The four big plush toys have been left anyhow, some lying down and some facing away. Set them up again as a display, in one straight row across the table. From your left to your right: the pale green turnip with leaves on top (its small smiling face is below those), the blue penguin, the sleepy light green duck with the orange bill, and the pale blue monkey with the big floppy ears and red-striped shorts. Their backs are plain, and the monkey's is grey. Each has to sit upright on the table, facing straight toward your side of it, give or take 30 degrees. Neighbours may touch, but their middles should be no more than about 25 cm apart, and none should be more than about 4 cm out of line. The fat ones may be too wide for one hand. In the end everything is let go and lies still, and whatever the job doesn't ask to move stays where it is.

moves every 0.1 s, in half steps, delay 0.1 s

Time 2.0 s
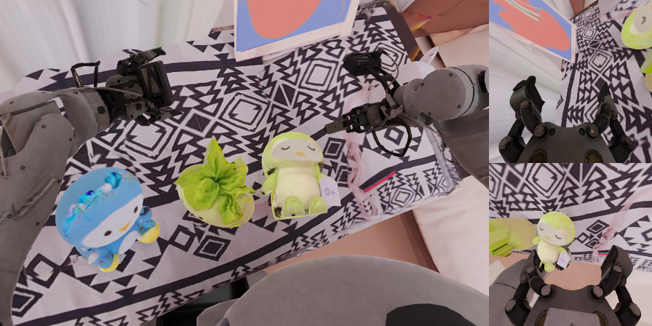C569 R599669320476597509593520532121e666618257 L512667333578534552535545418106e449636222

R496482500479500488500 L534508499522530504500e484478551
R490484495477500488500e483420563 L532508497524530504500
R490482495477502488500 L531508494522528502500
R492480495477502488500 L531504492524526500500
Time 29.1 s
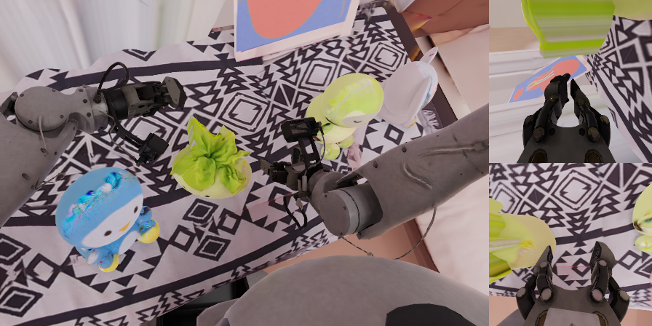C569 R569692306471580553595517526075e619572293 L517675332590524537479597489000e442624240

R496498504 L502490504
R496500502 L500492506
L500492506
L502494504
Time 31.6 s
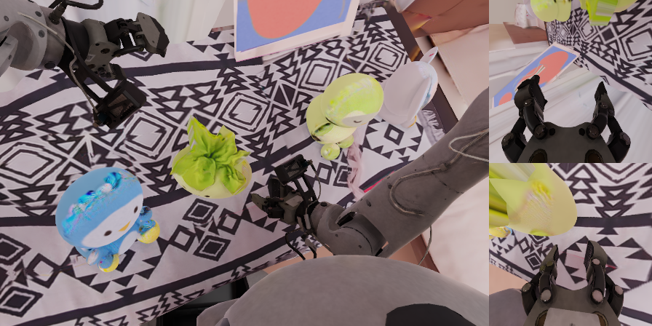C569 R561702288442568545580535550051e619590294 L498642331571565528443576469095e427599238

R471508484504494506500 L480454500497502512500
R483508489502496504500 L484464501497502510500
R484504495 L480472498495500512500
R486504495502498502500 L484470501497500510500
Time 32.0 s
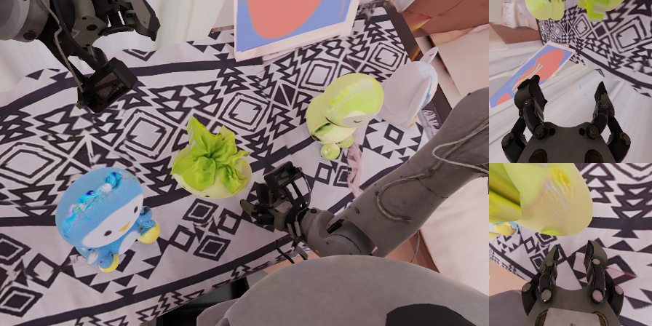C569 R555703285438565544576537553051e617595293 L493632331564572525435569467095e426594240

R488504497 L488476499497500510500
R492504495500500502500 L490482499497500508500
R492502497e508510499 L494486500
R494502498 L494490500498500504500
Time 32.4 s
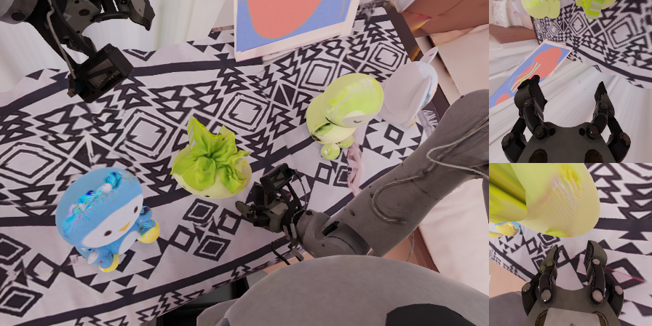C569 R553704284436563544575538554051e616597293 L490627331560576524432564465095e427591242

R498502500502500500500 L494492498496500506500
R498502500 L496492500
R498502500 L494492500498502504500
R496502500500500502500 L494494498
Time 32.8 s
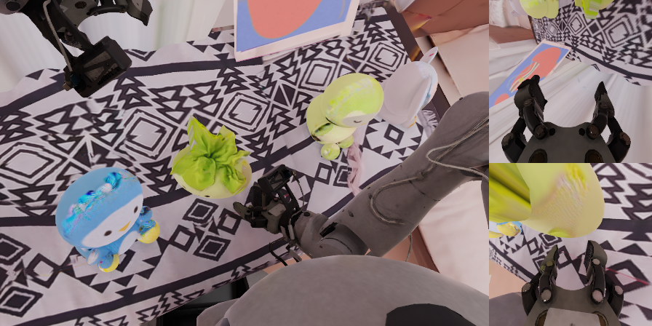C569 R552704284436563544575538554051e616598293 L489625331558578522430562464095e427590243

L498494500
Le498486498
Le498488498
L494504500
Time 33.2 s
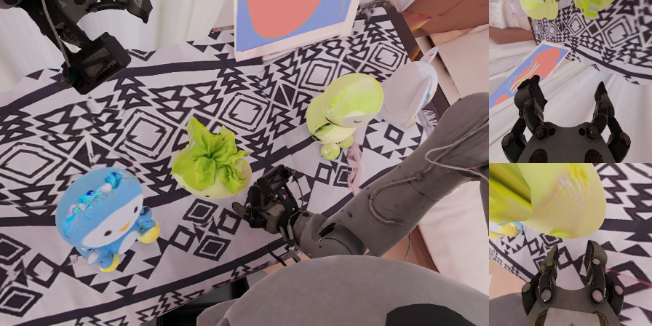C569 R551704284435562544574539554051e616599293 L489624331558579522429561464095e427589243

L496504500
L496504500
hold
hold
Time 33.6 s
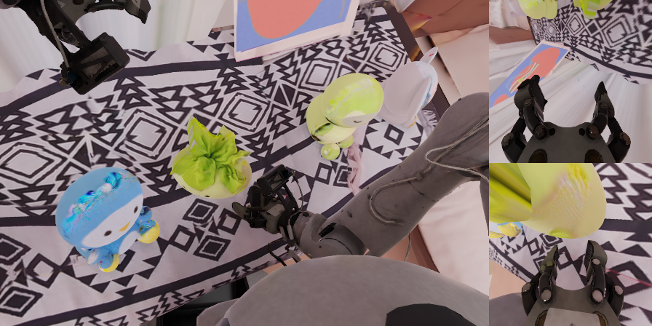C569 R551704284435562544574539554051e616599293 L489624331557579522429561464095e427588243

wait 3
R488508519
R477516536
R479508542502488500500
R487502535502476500500
R494498546502470500500
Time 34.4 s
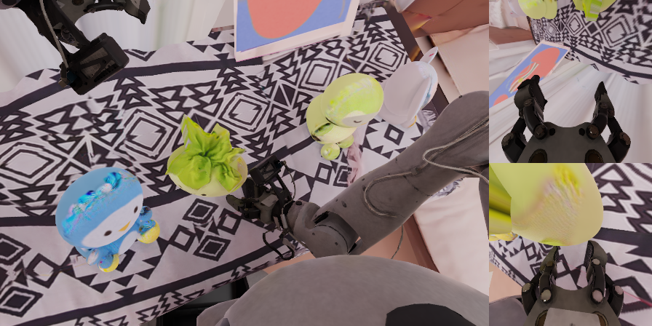C569 R548707289433563540571540558051e614597293 L488624331557579522429561464095e427588243

R492496548502470500500
R492496554504470498500e500472504
R488498549504468498500e500480502
R486496551504470500500
